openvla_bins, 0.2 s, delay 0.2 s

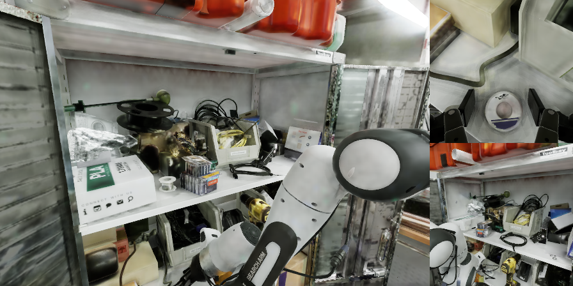R -113 447 670, -61 65 45, 45 -19 87, 68. Camera 275, 1 -98 -22

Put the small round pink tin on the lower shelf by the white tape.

128 128 128 129 128 128 195
